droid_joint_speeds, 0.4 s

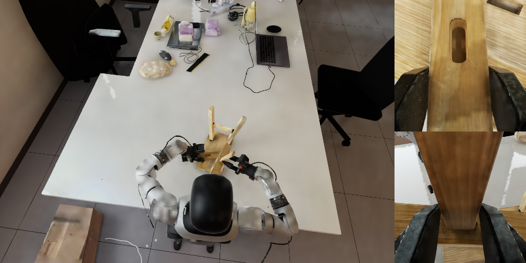R joints -1 -55 7 -25 52 18 41, 262 -73 168, 42 89 -16, 90 -43 -3, 26. L joints -52 44 -60 12 -38 26 -45, 319 27 51, 13 -69 -71, -98 -19 0, 35. Camera -146 40 1057, 52 3 -86, 9 -100 3

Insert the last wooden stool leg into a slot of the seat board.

[0.00, 0.00, 0.00, 0.00, 0.00, 0.00, 0.00, 1.00, 0.05, -0.04, -0.02, 0.08, 0.04, -0.09, 0.01, 1.00]
